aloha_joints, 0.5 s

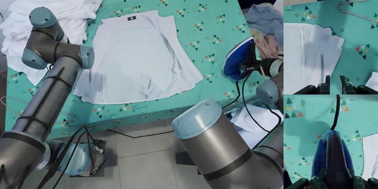R joints 30 -111 137 -124 -56 -70, 408 -450 188, 55 18 -82, -22 97 6, 47. L joints 80 -96 118 -112 -90 -10, 436 363 173, 0 0 -100, 0 100 0, 21. Camera -12 46 1013, 32 -1 -95, -2 -100 0
[1.396, -1.672, 2.063, -1.963, -1.571, -0.176, 0.24, 0.516, -1.942, 2.395, -2.164, -0.973, -1.217, 0.54]

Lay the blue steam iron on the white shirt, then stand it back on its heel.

[1.396, -1.672, 2.063, -1.963, -1.571, -0.176, 0.25, 0.472, -1.967, 2.430, -2.186, -0.959, -1.286, 0.09]
